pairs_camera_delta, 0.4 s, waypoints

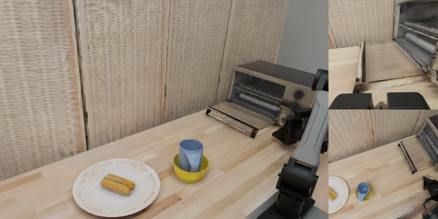R 463 107 1062, -49 -27 83, 87 -14 47, 0. Camera 557, 4 -91 -42

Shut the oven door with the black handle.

position x=-9 y=+0 z=+8 rotation rx=+1.3 ry=-1.4 rz=-1.3
